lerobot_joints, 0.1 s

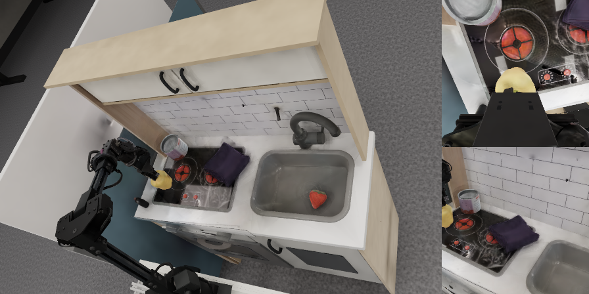R joints 34 12 12 1 66 49, 272 171 101, 0 0 -100, -28 -96 0, 4. Camera -29 -501 767, 42 53 -74, 22 -85 -48
{"j1.pos": 34.5, "j2.pos": 12.0, "j3.pos": 11.7, "j4.pos": 1.0, "j5.pos": 66.2, "j6.pos": 49.2, "grip.pos": 8}

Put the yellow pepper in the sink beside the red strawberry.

{"j1.pos": 28.2, "j2.pos": 8.3, "j3.pos": 13.4, "j4.pos": 0.8, "j5.pos": 68.4, "j6.pos": 41.0, "grip.pos": 0}
